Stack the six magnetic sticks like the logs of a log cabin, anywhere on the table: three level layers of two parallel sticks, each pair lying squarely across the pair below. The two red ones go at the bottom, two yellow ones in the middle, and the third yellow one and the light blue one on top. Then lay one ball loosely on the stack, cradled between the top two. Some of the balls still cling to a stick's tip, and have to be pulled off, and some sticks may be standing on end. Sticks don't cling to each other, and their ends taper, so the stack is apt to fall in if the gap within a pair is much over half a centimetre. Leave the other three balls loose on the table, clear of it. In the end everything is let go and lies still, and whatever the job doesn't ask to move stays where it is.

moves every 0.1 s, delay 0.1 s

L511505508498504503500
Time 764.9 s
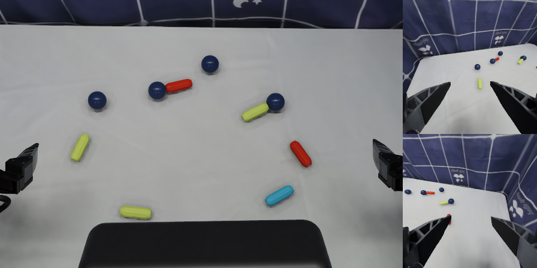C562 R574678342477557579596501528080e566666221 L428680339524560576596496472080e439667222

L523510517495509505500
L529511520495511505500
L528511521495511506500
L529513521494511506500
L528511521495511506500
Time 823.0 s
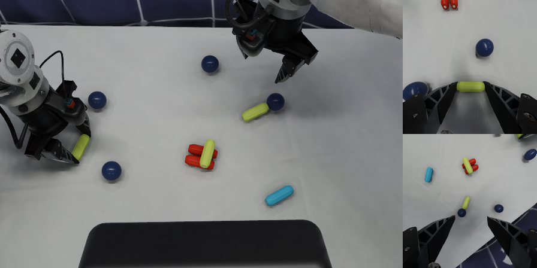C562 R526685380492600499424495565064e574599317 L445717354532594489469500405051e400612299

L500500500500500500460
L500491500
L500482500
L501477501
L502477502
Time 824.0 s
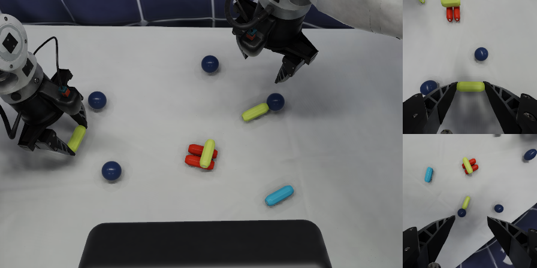C562 R526685380492600499424495565064e574599317 L445708354532594489469500405051e399608299

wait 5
L514500502e505500505
L548498506501498498490e518500517
L588495505501497496490e534498529
L606494495500498498490e546496534
L602496484499499501490e551496532
L582498477499500503490e546496525
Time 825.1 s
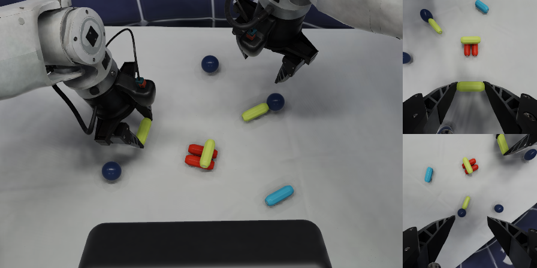C562 R526685380492600499424495565064e574599317 L485706356535593492476501403051e412607309

L550500481500501503490e531497515
L519501490e513498506
L502502498
hold
hold
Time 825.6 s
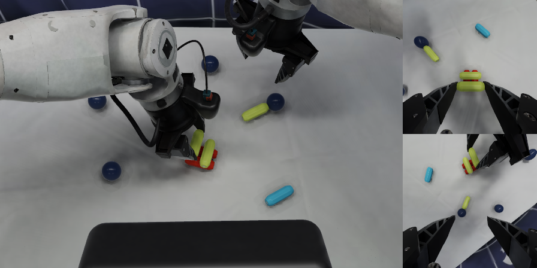C562 R526685380492600499424495565064e574599317 L497706351533594491475500403051e422607315

hold
L500506500
L500510500
L500512500
L499510500
L499508500
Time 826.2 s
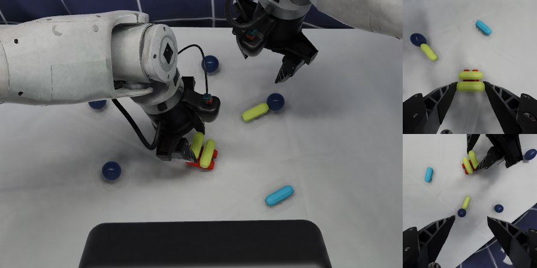C562 R526685380492600499424495565064e574599317 L497709351533594492475500403051e423608315

L499507500
L500507500
L500507500
L500507499
L500505499
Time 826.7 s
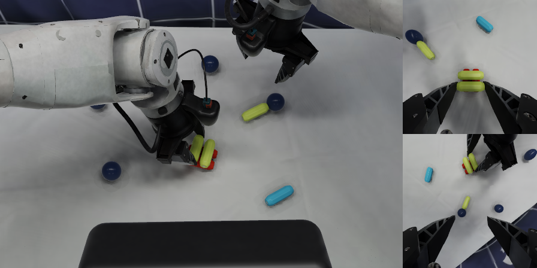C562 R526685380492600499424495565064e574599317 L497712351533594492475500403051e423610315

L500503500
hold
hold
hold
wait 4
L500500500500500500514
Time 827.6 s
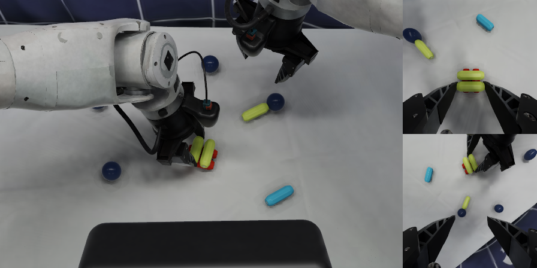C562 R526685380492600499424495565064e574599317 L497712352533594492475500403051e424610315

L500500500500500500513
L500500500500500500512
hold
hold
hold
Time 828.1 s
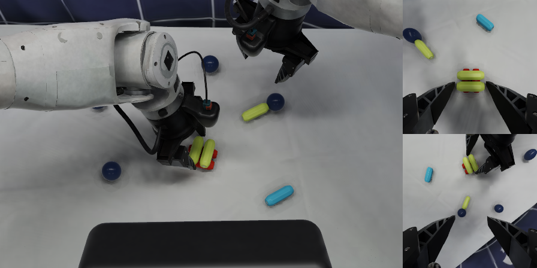C562 R526685380492600499424495565064e574599317 L497712352533594492475500403063e423609315

hold
L500489500
L500478500
L500470501
L501469501
L501480501
L501491501
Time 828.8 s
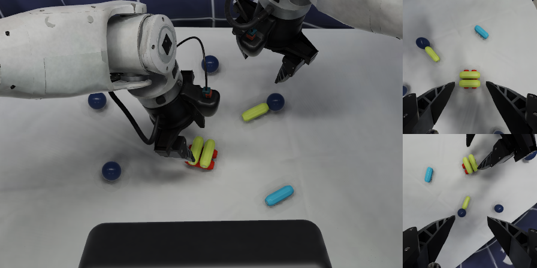C562 R526685380492600499424495565064e574600318 L497703351532594491475500403063e421605315

hold
hold
R497516497497507503500e497509502
R490549489490522509500e493528502
R490576481486534511500e491543502
R495570480487529508500e492539499
